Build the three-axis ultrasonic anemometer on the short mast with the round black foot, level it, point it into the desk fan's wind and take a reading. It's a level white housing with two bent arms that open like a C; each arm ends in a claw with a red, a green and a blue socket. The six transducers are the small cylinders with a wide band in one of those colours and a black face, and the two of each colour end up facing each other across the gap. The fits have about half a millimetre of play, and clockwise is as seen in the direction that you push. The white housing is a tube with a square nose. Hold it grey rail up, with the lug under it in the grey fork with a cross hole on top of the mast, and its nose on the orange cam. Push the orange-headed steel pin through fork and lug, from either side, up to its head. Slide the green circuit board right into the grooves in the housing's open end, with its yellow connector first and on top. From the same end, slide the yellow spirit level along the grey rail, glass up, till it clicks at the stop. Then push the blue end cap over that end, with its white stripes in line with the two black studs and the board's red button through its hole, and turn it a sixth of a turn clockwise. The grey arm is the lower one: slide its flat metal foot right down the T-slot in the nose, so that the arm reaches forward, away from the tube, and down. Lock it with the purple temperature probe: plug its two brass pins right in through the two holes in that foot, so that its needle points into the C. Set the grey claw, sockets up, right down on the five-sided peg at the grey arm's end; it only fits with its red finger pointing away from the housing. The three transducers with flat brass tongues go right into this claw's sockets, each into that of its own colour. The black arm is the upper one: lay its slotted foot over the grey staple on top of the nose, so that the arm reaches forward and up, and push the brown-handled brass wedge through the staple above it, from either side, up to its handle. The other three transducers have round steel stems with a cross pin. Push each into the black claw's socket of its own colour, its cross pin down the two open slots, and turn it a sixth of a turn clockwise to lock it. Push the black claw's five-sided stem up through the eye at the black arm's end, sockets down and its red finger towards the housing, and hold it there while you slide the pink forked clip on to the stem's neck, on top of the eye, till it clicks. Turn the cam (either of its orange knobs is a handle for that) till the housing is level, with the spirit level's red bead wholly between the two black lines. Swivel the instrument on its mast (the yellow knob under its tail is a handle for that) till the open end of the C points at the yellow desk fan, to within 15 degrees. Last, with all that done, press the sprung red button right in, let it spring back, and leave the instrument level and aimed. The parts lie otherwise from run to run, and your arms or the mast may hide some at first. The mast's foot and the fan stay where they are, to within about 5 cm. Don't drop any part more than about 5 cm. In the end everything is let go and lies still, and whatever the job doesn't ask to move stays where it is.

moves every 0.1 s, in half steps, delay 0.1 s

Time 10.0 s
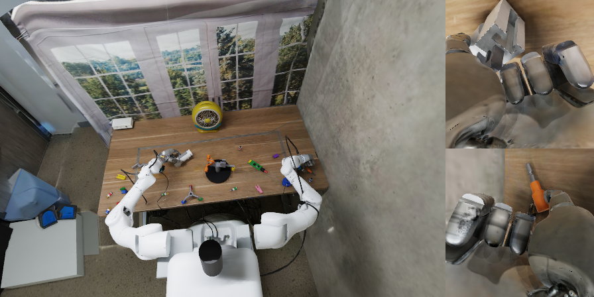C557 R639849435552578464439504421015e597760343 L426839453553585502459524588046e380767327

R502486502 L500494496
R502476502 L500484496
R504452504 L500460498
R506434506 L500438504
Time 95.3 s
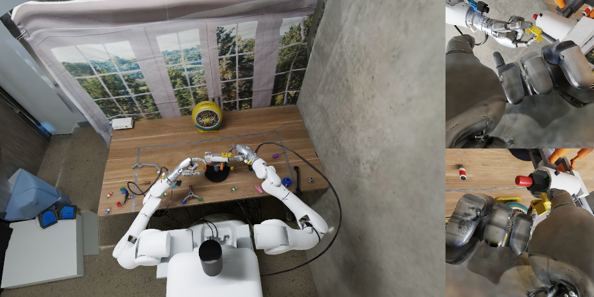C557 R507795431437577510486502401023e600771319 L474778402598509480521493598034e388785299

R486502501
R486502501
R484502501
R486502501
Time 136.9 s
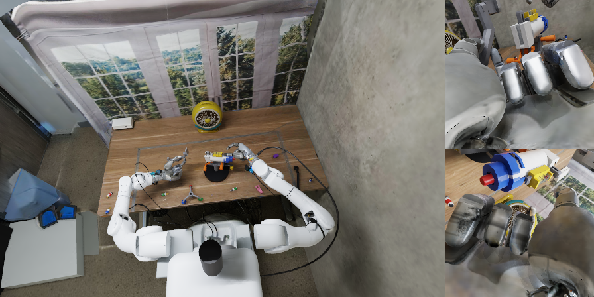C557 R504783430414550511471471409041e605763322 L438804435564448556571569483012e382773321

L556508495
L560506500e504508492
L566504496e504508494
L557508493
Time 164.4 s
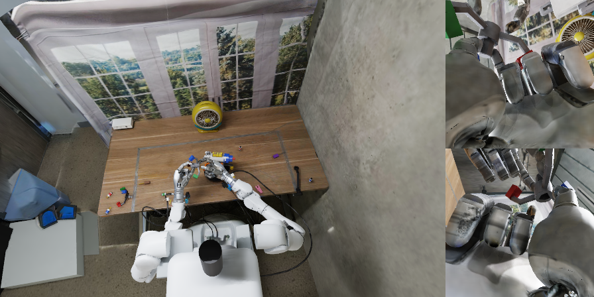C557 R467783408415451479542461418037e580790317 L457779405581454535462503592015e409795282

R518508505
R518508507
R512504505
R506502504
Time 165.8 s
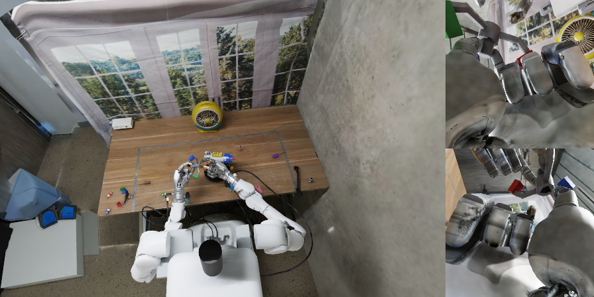C557 R471784410415451480542461418037e582789316 L457779405582455536462503592015e408795282

R536430508 L485520523489496521490
R524456503 L489512513493498514490
R526458504 L489510513491498513490
R534452506498500498500 L489516517489498517490
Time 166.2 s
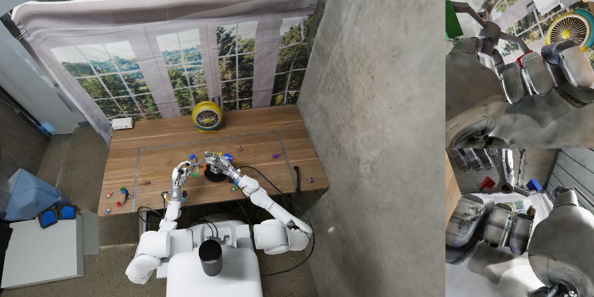C557 R476773411415451480542461418037e588785317 L455783409586467540460505591015e403793280

R543438511 L485516521489496521490
R530460506 L489508513493498514490
R536470506 L491508513493498514490
R550470509 L489514517489496517490
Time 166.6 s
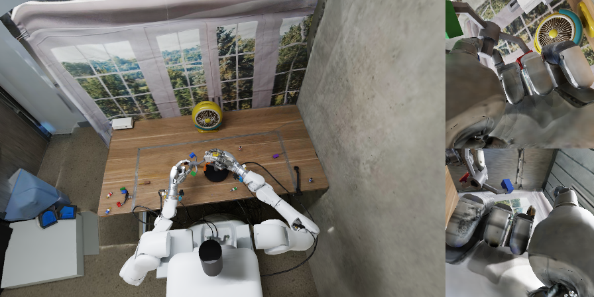C557 R483764412415452480542461418037e594779317 L453785413588479543457507590015e398790279

R561460514 L485514521487496521490
R540476508 L491506513493498514490
R542502509 L491506513493498514490
R556520509 L491512519491498517490
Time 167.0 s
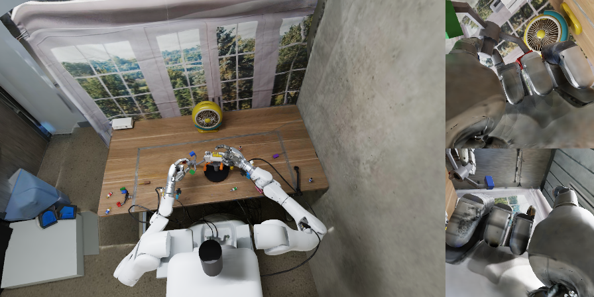C557 R493758414415452480542461418037e600773316 L451788416589493546455509589015e393787278

R573528520 L485512523489496521490
R547518515 L491504513493498514490
R537532512 L491504513493498514490
R540546508 L491512517491498517490
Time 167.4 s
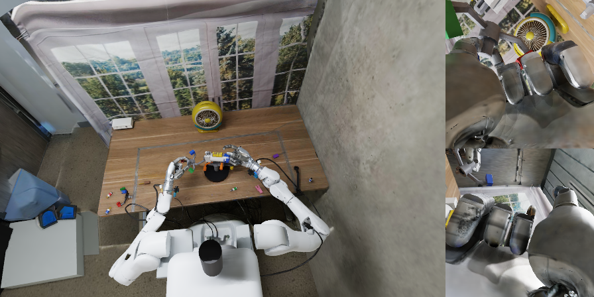C557 R503762417415452480542461418037e602771314 L449791420588506547452509587015e389784279

R549562513 L487514521489498521490
R530546508 L493506516493498516490
R508526502 L491508521491498519490
R496510496 L486518531486496527490
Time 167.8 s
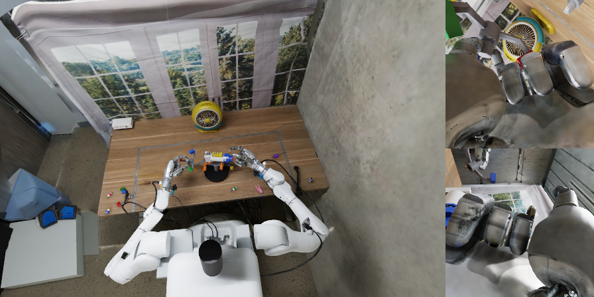C557 R511769419414452480541461417037e601773314 L447794424585520548450510586015e385781281

R494506496 L480522537484496533490
R494506496 L482520539484496533490
R494506496 L484524539482496533490
R496506498 L488528539482496531490
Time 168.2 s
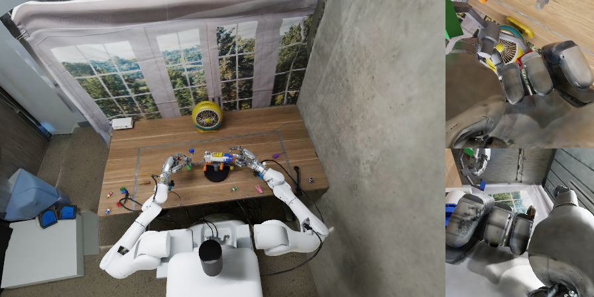C557 R511769419414452480541461417037e601773314 L443801431577544546444510583015e381778287

R496504498 L488532539484498531490e494494560
L488536539484498533490
L494520526491498519490
L499516522493498516490
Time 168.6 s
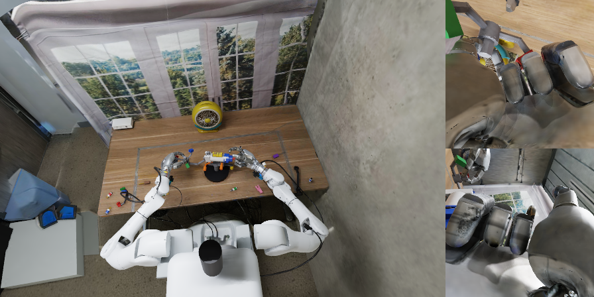C557 R510770419415452480541461418037e601773314 L439809437564564541440508580015e379776298

L495526520491498517490
L495528522491498515490
L495520520493498514490
L497520512496500508490
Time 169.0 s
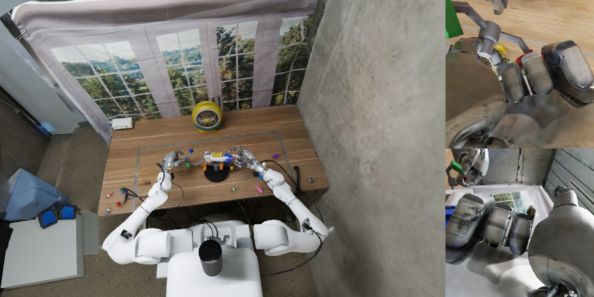C557 R510770419415452480541461418037e601773314 L438814441556573538438506579015e379776305

L504516504
L502518500
L502516500
L500516500
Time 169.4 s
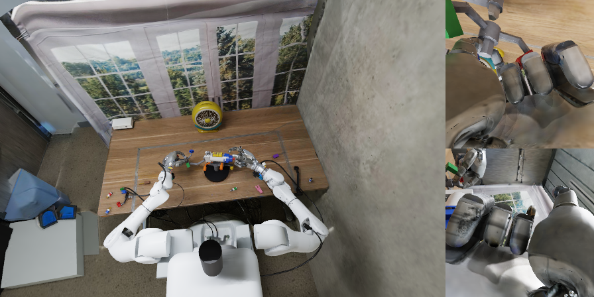C557 R510770419415452480541461418037e601773314 L438817442555575537439506579015e380776307

L502518500
L502514500
L500506500
hold
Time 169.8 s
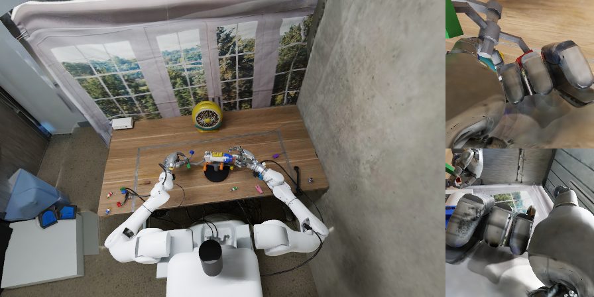C557 R510770419415452480541461418037e601773314 L439820442555575537439506579015e381777307

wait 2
L502500504
L504500506
L504502504
L502504502
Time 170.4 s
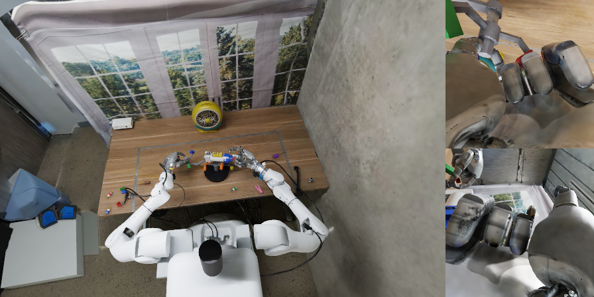C557 R510770419415452480541461418037e601773314 L439820442555575537439506579015e381777307

L500506502
L502504502
L502502502
L502502502
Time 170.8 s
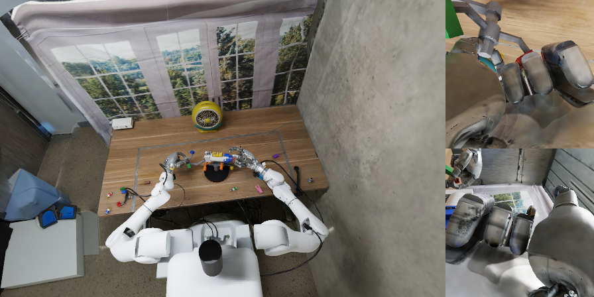C557 R510770419415452480541461418037e601773314 L439821442555575537438506579015e381778307

L502502500
L500504500
hold
L500506500
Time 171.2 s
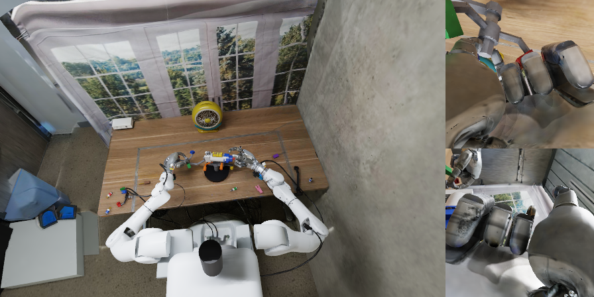C557 R510770419415452480541461418037e601773314 L439821442555575537439506579015e382778307

L502506500
L502506498
L502512498
L502516500
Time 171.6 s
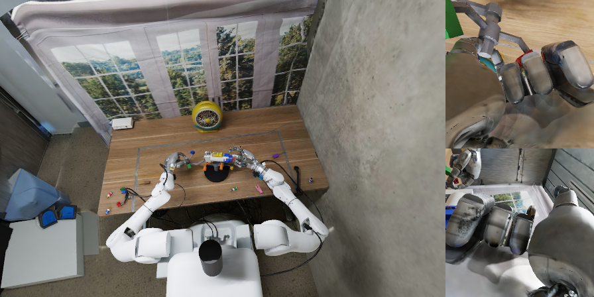C557 R510770419415452480541461418037e601773314 L439822443555575537439506579015e382778307

L500518500
L500514498
L500508500
L500506500
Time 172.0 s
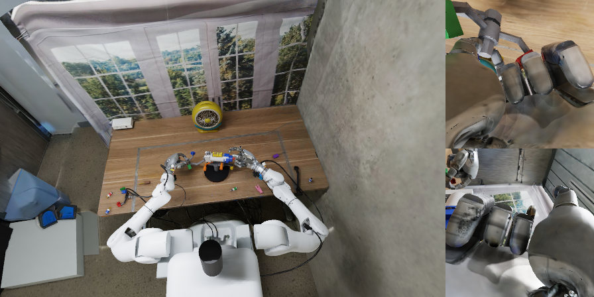C557 R510770419415452480541461418037e601773314 L440824442555575537439506579015e382779307

L500506500
L500506500
L500506500
L500506500
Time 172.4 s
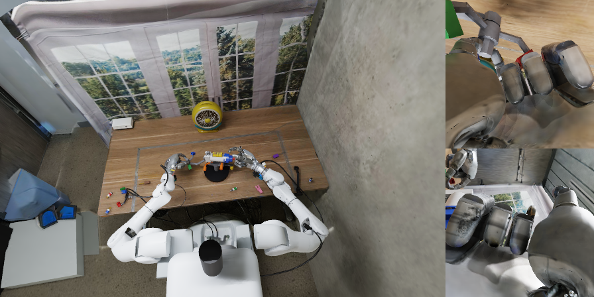C557 R510770419415452480541461418037e601773314 L440825442555575537439506579015e383779307

L500506500
L500506500
L498504500
L498504500
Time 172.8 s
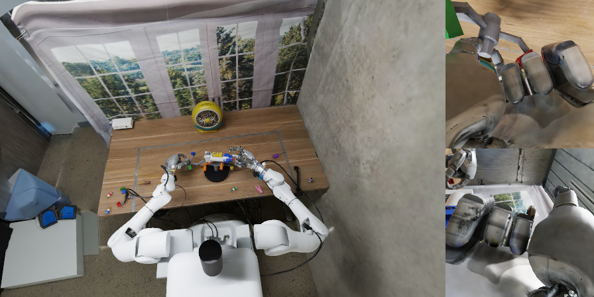C557 R510770419415452480541461418037e601773314 L440825443555575537439506579015e383779307

L498506500
L498506500
L498504498
L500504498
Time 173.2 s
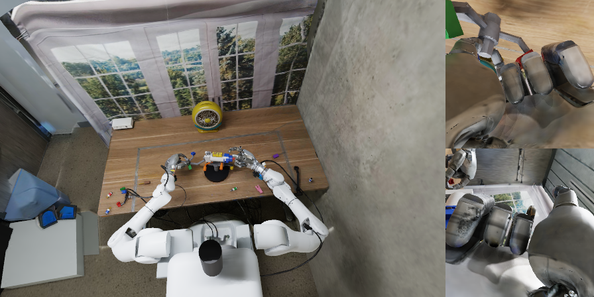C557 R510770419415452480541461418037e601773314 L440826443555575537439506579015e383779307

L500504498
L500504498
L498504498
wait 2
L500502500500498500514
L500502500500498500511
L500502500500500500509
hold
L502496502
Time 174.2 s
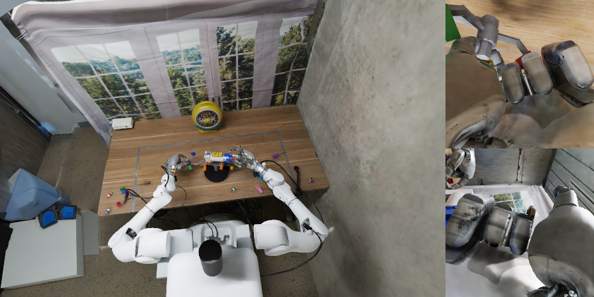C557 R510770419415452480541461418037e601773314 L440827442554575537438506578021e383779307

hold
R509512485507502486493 L492486496
R518524469516506475493 L485476489
R528530468518508467500 L477466485
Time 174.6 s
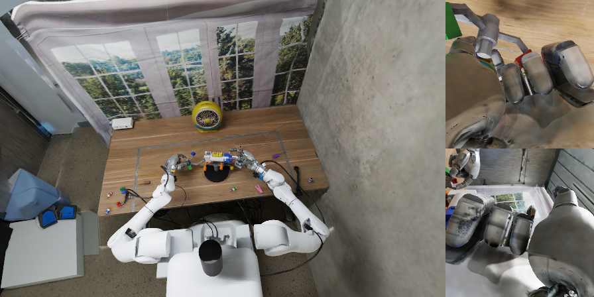C557 R510772417412458479538461416034e602771313 L439825442555575537438506579021e382779306

R528532472518510467500 L471462480
R525530480516508471500 L453470475500498502505
R521526485511506477500 L438478470498496504505
R521524491511506479500 L430486466498496506500
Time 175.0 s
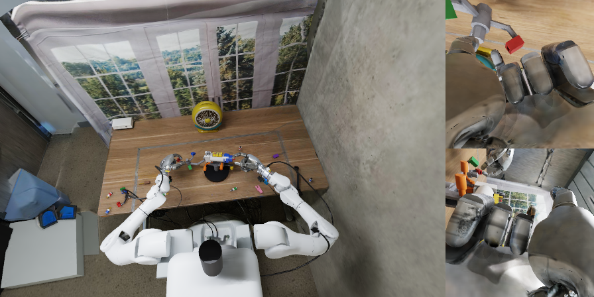C557 R515778412404479481526464410033e607764308 L432819438554575538438506578024e377774301

R514514495509504487500 L451490475
R514516499507504486500 L454492473498496504500
R516522501509504481500 L446490469496496504500
R520524501513506479500e503498484 L432486466498496506500
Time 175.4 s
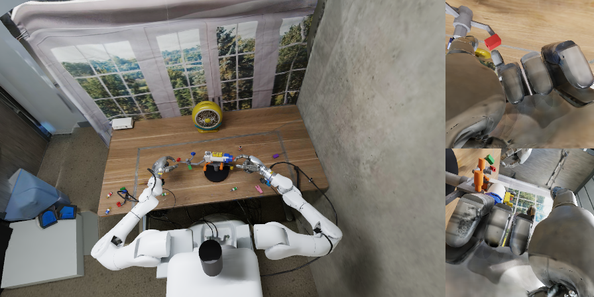C557 R517783411402492483519467408033e609760306 L422817432551577537436506576025e372768295

R516516501509504487500e497510482 L449490477498498506500
R516518507507506486500 L452494473498496506500
R515526511511506483500 L444490469498496504500
R517530511511506479500 L434490462498496506500
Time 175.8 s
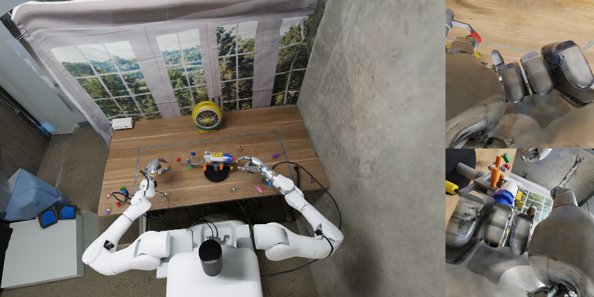C557 R520788411401505486512471405033e610760304 L411815427548580537434505575025e369761289

R513520509507504486500 L452494473498496506500
R511524511509504487500e494514494 L452496471496496504500
R513532517511504483500e490522493 L446494467496496504500
R515534523511506481500 L432492462496494506500
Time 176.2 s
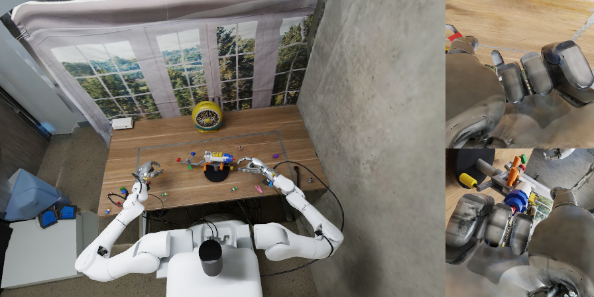C557 R521795412402517489507476403033e609760304 L401814421544582537432504573025e367756282

R513518521509506487500 L450498471498496506500
R509524521509506487500 L450498471498496504500
R507540524511506483500 L444498467496496504500
R506550526511506481500 L428496462496494506500
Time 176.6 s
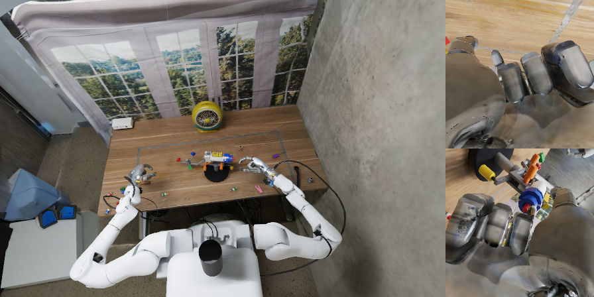C557 R523801416405529494501483402033e608763304 L390813415540584536430503571025e367753274

R503534520507504488500 L450496471498496506500
R501536524507504486500 L450500471496494506500
R500548530509504483500 L444500465496494506500
R500556536509506481500 L434498460496494506500
